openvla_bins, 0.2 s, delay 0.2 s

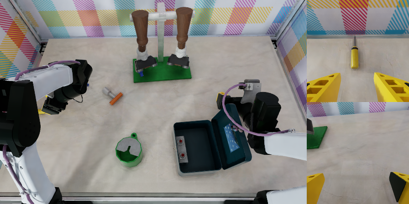R 304 -26 734, -6 -57 82, 100 -1 7, 94. L -394 0 733, -83 28 49, 0 -87 49, 47. Camera 701, -2 -49 -87

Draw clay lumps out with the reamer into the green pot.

128 128 128 128 128 128 255 124 130 131 128 128 128 127
